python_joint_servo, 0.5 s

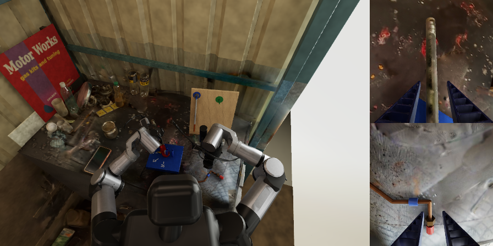R joints -82 -67 54 -105 -94 102 -85, 366 -222 54, 2 0 -100, 80 -59 1, 30. L joints -71 33 -32 -91 33 91 14, 584 82 87, 69 -5 -72, 29 -89 34, 43. Camera -115 -40 1040, 63 -4 -78, -6 -100 0
right.servo_j([-1.438, -1.176, 0.937, -1.828, -1.641, 1.772, -1.485])
right.gripper.move(0.030)
left.servo_j([-1.241, 0.579, -0.560, -1.588, 0.576, 1.580, 0.253])
left.gripper.move(0.043)

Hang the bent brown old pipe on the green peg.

right.servo_j([-1.517, -1.219, 1.078, -1.869, -1.680, 1.707, -1.456])
left.servo_j([-1.260, 0.604, -0.592, -1.588, 0.607, 1.566, 0.224])
left.gripper.move(0.044)
